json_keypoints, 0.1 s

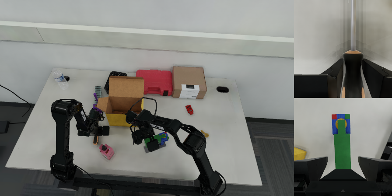R 227 -53 188, 7 -22 -97, -92 -39 2, 62. L 283 304 30, 25 4 -97, 12 -99 -1, 24. Camera -138 -41 1136, 55 3 -84, 9 -100 2
{"right": {"points": [218.3, -26.8, 304.8, 264.4, -36.9, 187.1, 188.9, -69.1, 189.0]}, "left": {"points": [252.1, 299.7, 145.9, 285.3, 282.1, 29.8, 280.0, 325.9, 30.0]}}

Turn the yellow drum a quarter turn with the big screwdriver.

{"right": {"points": [226.5, -32.2, 314.7, 264.0, -42.3, 193.9, 185.7, -67.7, 199.9]}, "left": {"points": [249.0, 298.1, 178.3, 284.9, 292.2, 63.6, 282.0, 312.0, 63.4]}}
